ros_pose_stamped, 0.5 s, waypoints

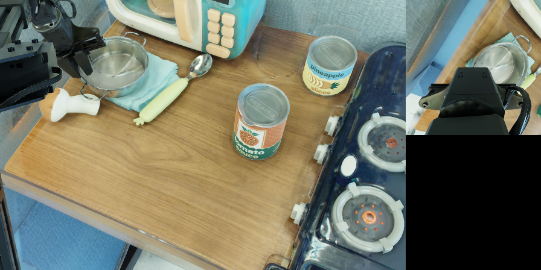R 355 222 40, 15 -17 -97, 62 -75 23, 8. Camera 33 -148 594, 46 25 -85, 48 -88 0
pose: {position: {x: 0.3547, y: 0.2224, z: 0.0400}, orientation: {x: 0.935, y: 0.335, z: 0.041, w: 0.107}}
gripper: {position: 0.0077}

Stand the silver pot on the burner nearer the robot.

pose: {position: {x: 0.3525, y: 0.2203, z: 0.0615}, orientation: {x: 0.935, y: 0.336, z: 0.035, w: 0.108}}
gripper: {position: 0.0000}
